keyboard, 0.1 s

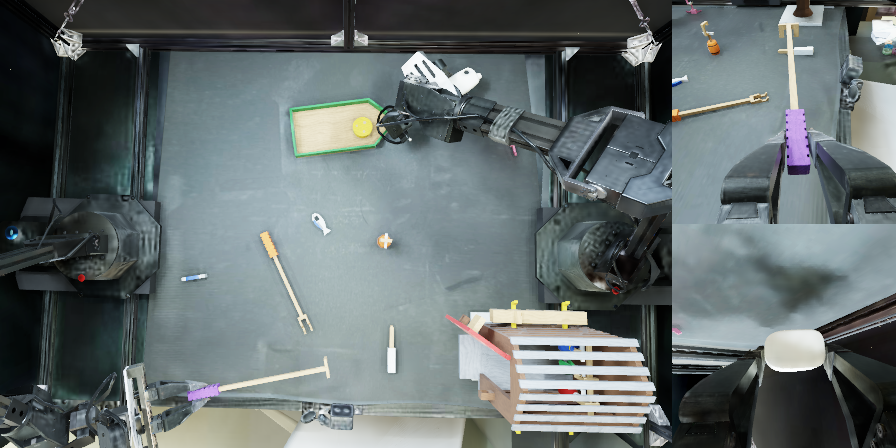R 215 814 326, 51 78 36, -56 -2 83, 42. L -246 742 -237, 94 30 18, 19 1 -98, 16. Camera 870, -2 100 7, 100 2 0

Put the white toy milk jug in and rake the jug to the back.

R> a15 r13 s11 i1 e1 j3 x10 L> x16
